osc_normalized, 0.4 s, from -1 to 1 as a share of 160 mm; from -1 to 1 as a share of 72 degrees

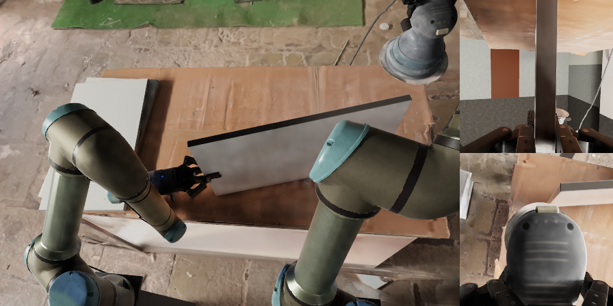R 640 -473 486, 0 0 -100, -19 98 0, 75. L 373 37 174, 26 -97 0, 97 26 0, 20. Camera -9 -195 1073, 43 19 -88, 11 -98 -16

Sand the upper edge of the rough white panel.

[0.374, -0.172, -0.605, 0.001, 0.002, -0.135, 0.20, 0.000, 0.000, 0.000, 0.000, 0.000, 0.000, 1.00]
